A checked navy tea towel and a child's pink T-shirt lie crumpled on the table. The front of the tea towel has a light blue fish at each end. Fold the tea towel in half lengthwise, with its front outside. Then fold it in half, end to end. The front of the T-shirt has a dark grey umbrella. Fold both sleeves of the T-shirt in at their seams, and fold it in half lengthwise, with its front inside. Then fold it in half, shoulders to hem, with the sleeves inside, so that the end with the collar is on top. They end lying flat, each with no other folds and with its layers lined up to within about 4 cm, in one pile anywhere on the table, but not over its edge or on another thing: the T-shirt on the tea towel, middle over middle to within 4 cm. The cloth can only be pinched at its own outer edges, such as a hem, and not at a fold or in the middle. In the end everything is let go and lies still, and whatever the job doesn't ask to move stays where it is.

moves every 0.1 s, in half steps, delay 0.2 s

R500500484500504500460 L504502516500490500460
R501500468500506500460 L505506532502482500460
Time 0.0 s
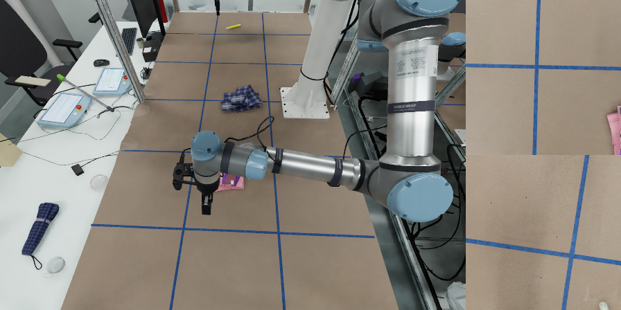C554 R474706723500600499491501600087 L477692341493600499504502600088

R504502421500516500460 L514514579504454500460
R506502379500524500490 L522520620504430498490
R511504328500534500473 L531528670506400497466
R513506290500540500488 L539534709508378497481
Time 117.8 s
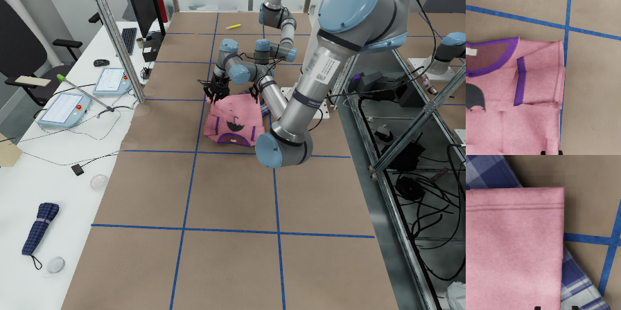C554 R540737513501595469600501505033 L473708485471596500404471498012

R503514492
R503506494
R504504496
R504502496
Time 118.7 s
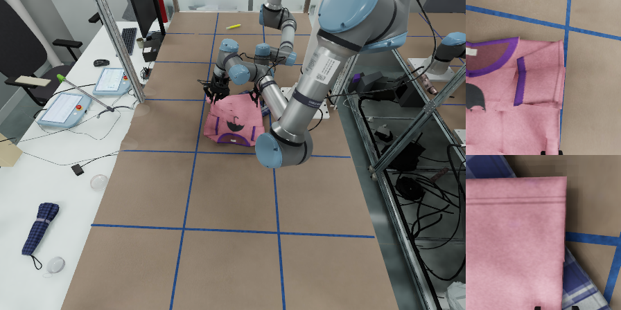C554 R540741512501595469600501505033 L473708485471596500404471498012

hold
R500500502500500498467
R500500502500500498467
R500500502500500498467
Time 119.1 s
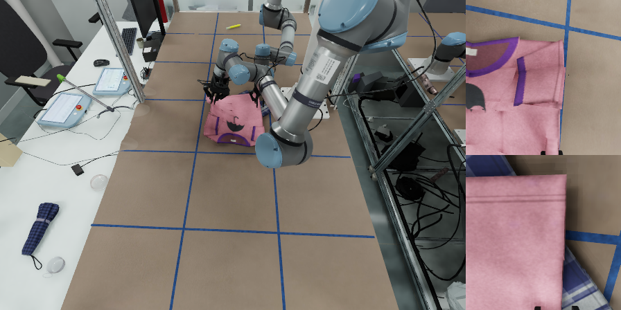C554 R540741511501595469600501505033 L473708485471596500404471498012

hold
R496500502500500500483
R496500502500500500488
R498500502500500500488
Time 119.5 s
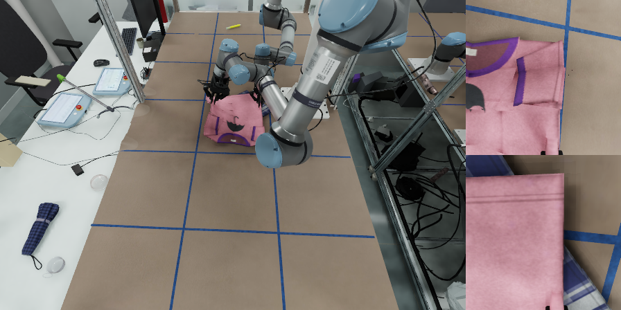C554 R541741511502595469600500505012 L473708485471596500404471498012

R498500500500500500488
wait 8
L508496499
L516492500498500504490
L540482500499500510490
L562472502499500514490
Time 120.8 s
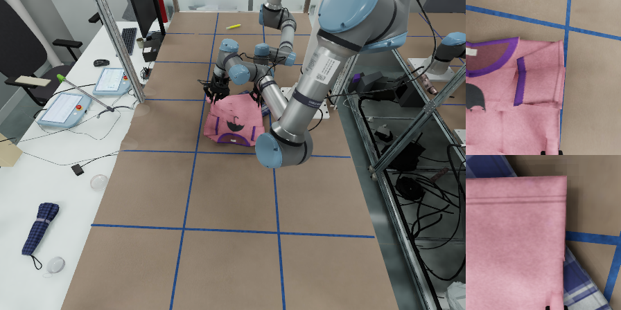C554 R540741512502595469600500505011 L474708485471596500404471499012

L589464503500500520490
L611458505500500524490
L625462508499500526490
L636466509499500526490
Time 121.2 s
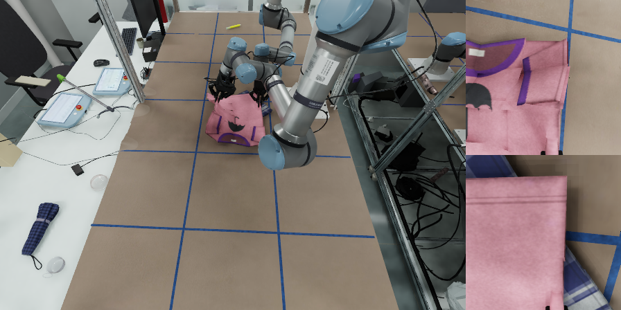C554 R540741512502595469600500505011 L480705485466594499406466499012

L639480508501500526490
L639494508500500524490
L635518507500500522490
L631540507500500518490
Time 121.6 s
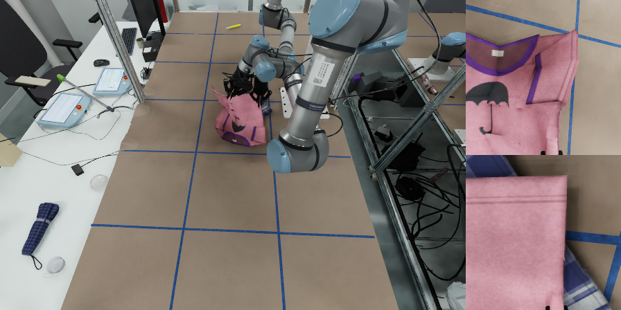C554 R540741511502595469600500505011 L496701486456590499410456499012

L623564506500500516490
L615582507501500512490
L603588506501500510490
L591590505501500506490
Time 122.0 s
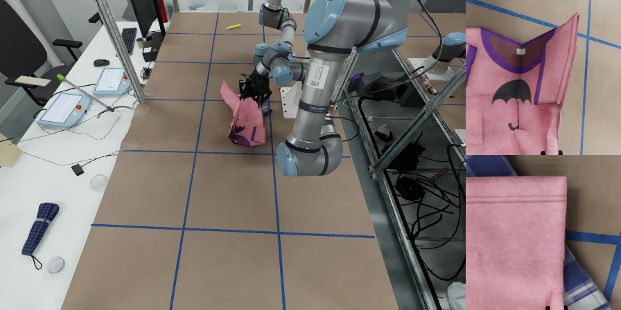C554 R540741511502595469600500505011 L512706487449586499414449499012

L571578503
L555562503
L534542503
L520526502
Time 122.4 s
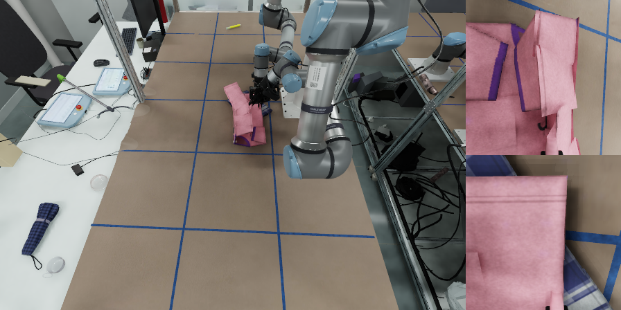C554 R540741511502595469600500505011 L523716488446584499416446499012

L510514501
L504508500
L502504500
hold
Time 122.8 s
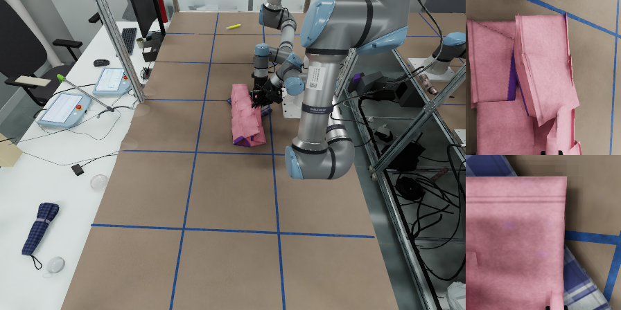C554 R540741511502595469600500505011 L526719488446584499416446499012

hold
hold
hold
hold
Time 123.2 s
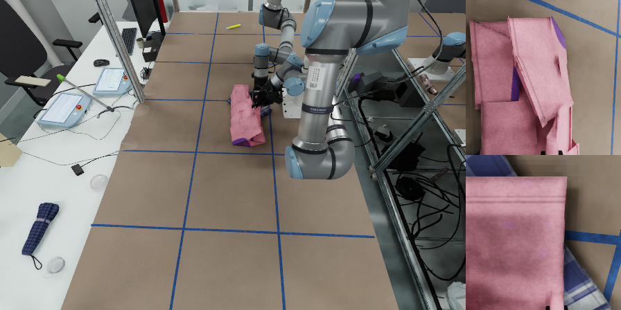C554 R540741511502595469600500505011 L527720488446584499416446499012

hold
hold
hold
hold
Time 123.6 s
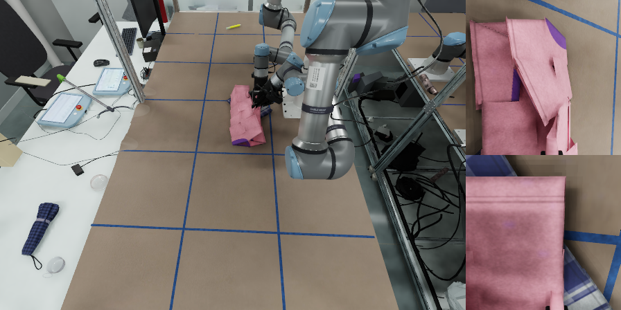C554 R540741511502595469600500505011 L527720488446584499416446499012

hold
hold
hold
hold
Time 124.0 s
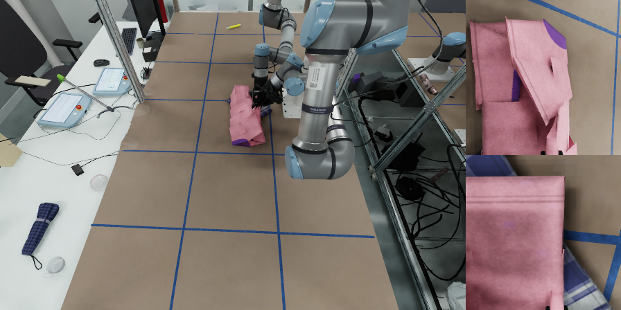C554 R540741511502595469600500505011 L527720488446584499416446499012

hold
hold
hold
hold
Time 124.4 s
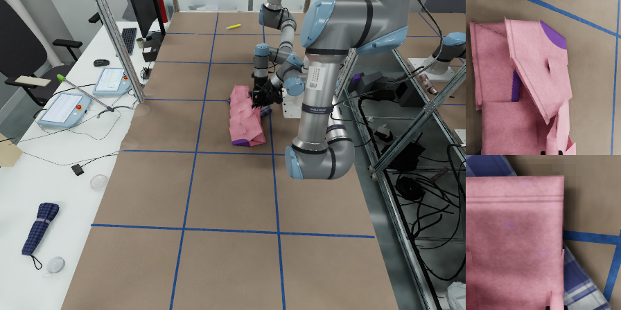C554 R540741511502595469600500505011 L527720488446584499416446499012

hold
hold
hold
hold
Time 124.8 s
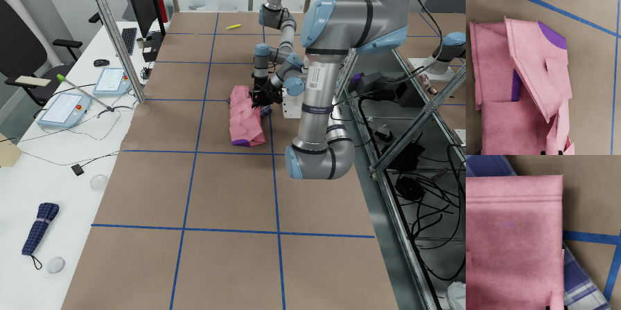C554 R540741511502595469600500505011 L527720488446584499416446499012

hold
hold
hold
hold
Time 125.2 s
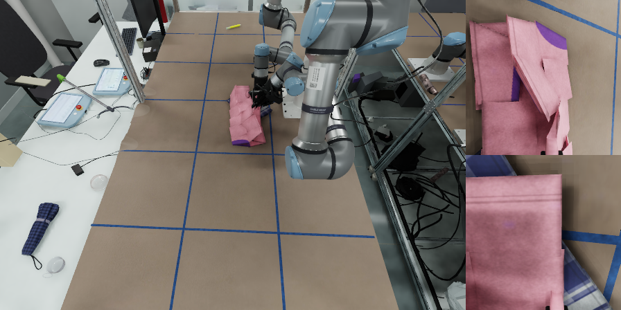C554 R540741511502595469600500505011 L527720488446584499416446499012

hold
hold
hold
hold
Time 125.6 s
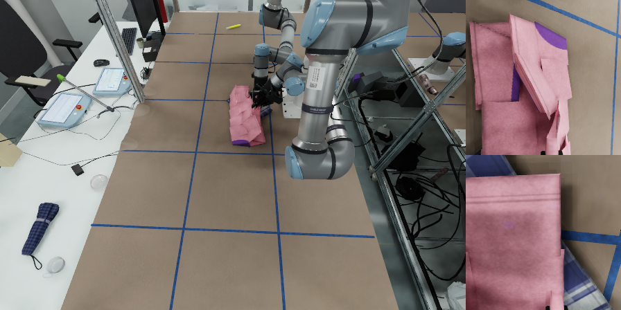C554 R540741511502595469600500505011 L527720488446584499416446499012

hold
R500500500500500500514
R500500500500500500514
R500500500500500500514
R500500500500500500514
R500500500500500500506
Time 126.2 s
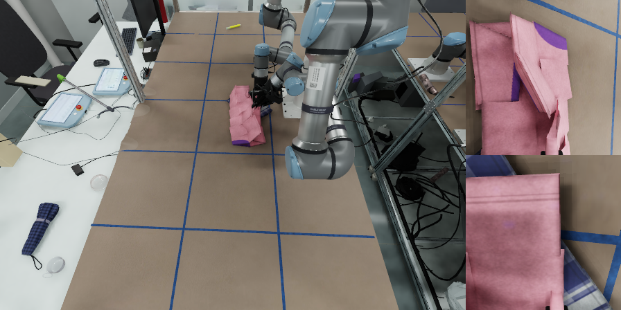C554 R540741511502595469600500505016 L527720488446584499416446499012

hold
hold
hold
hold
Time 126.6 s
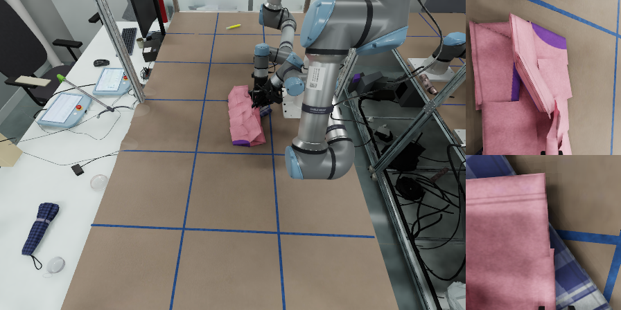C554 R540741511502595469600500505026 L527720488446584499416446499012

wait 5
R502492504
R507484505
R511458525
R514438543
R514414579 L504504500
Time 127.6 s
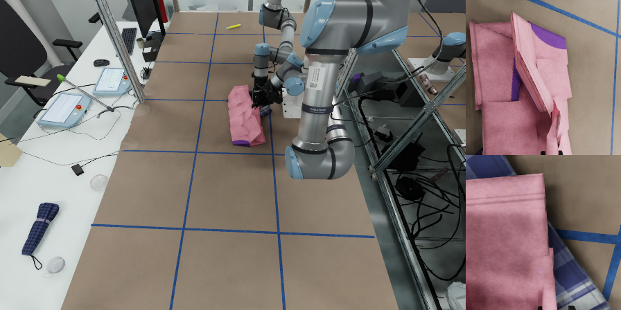C554 R540740512502595469600500505026 L527720488446584499416446499012

R511396611 L506508499
R503388648502500502500 L516520500500500502490
R495386677504498502500 L524530502
R488398702510496503500 L532542501501500506490
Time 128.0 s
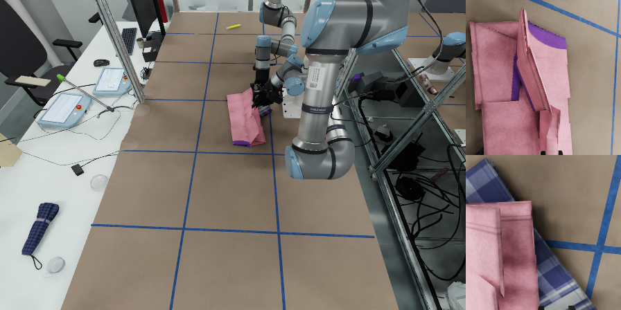C554 R542731520502595469600500505026 L527720488446584499416446499012

R483410719514492503500 L540552502501500506490
R477430733522488504500 L544558502499500508490
R472446744528486503500 L548562501499500510490
R468458750535484505500 L548558499499500512490
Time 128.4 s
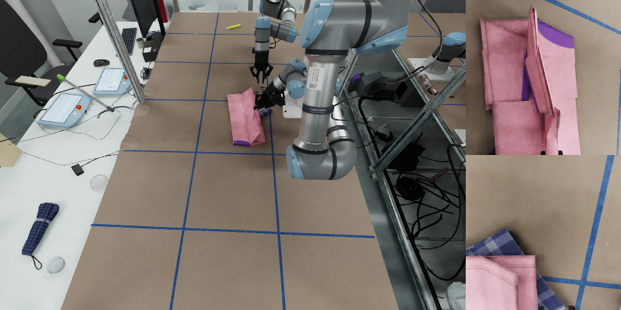C554 R541719542502596472600500507026 L530724488444583499417444499012

R465464755537482504500 L546554499499500512490
R465470741537482504500 L538544498499500510490
R468472726535484505500 L530534499501500508490
R476478681526486503500 L520522498
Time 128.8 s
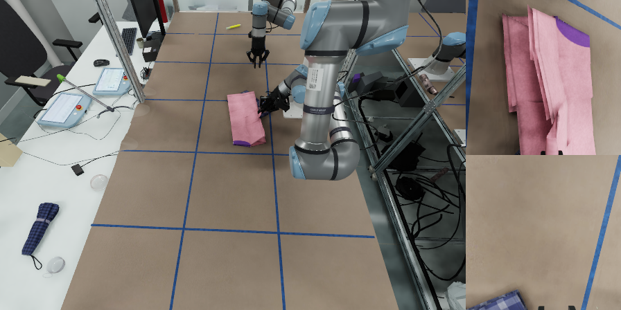C554 R537714572501599485599501514026 L536731489441581499419441499012

R482482642520490502500 L512514499
R487488594512494501500 L506508499
R491492555508496501500 L502504500
R495496531 L502504498
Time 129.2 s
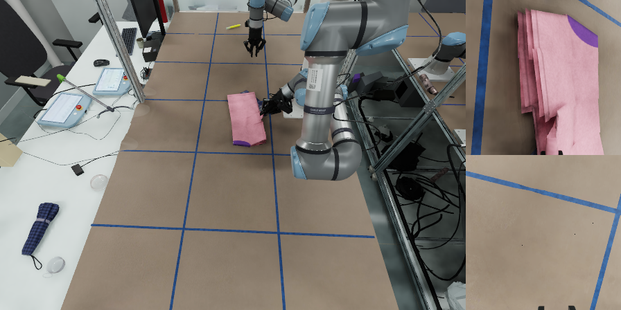C554 R534711595500600497598500520026 L539734489439579499421439499012

R497498514 L500502498
R499498508
R498498504
hold
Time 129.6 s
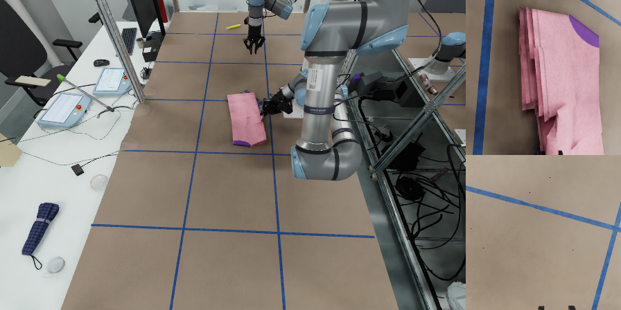C554 R533710600500600500598500521026 L539735489438579499421438499012

hold
hold
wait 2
R500500500500500500518 L500500500500500500522
R500500500500500500518 L500500500500500500522
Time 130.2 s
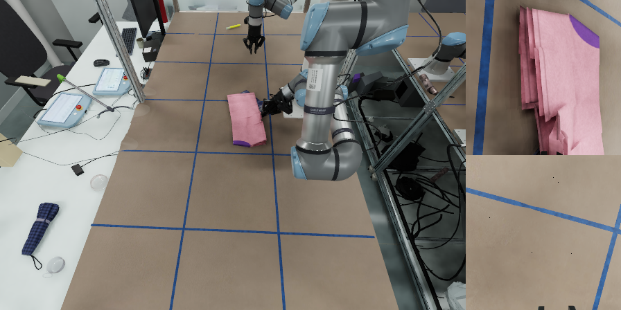C554 R533710600500600500598500521026 L539735488438579499421438499012

R500500500500500500518 L500500500500500500522
R500500500500500500517 L500500500500500500522
L500500500500500500518
hold
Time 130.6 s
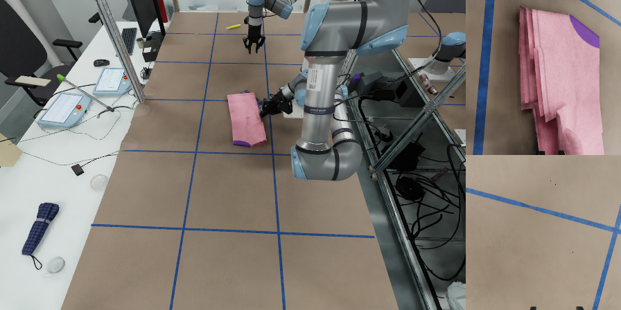C554 R533710600500600500598500521043 L539735488438579499421438499024

hold
hold
hold
hold
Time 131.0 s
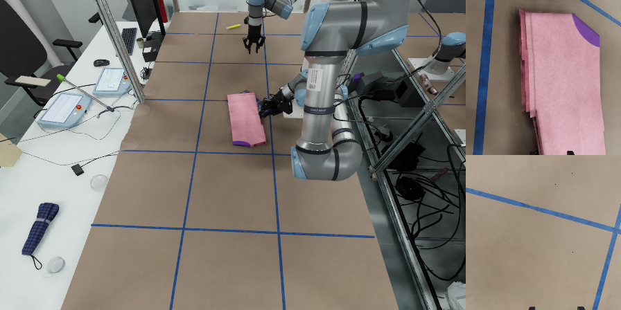C554 R533710600500600500598500521044 L539735488438579499421438499034

hold
hold
hold
hold
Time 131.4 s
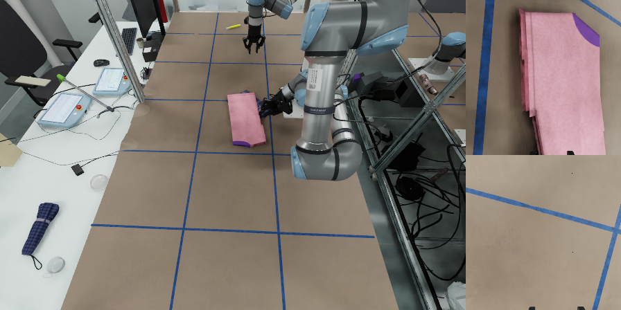C554 R533710600500600500598500521044 L539735488438579499421438499034

hold
R494506484500490500500 L504492502
R489510471500482500500 L508482501
R475524430500452500500 L509464493494508497500
R462538395500426498500 L513446487489516493500
R447554348500394498500 L496438462474540482500
R436566315500370498500 L482436439461562474500
R427574290500356500500 L457448412448590463500
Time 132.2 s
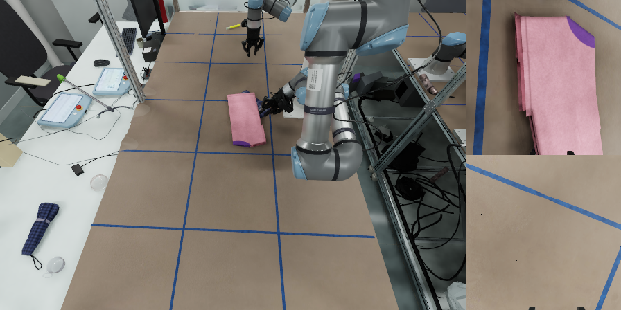C554 R530712594500600500593500537044 L540731488439579499421439502034

R424578276500346500500 L437460394439612454500
R424580278500346500500 L426480381439630448500
R424582282500350500500 L417494373440640446500
R437586313500372500500 L412510366446652443500
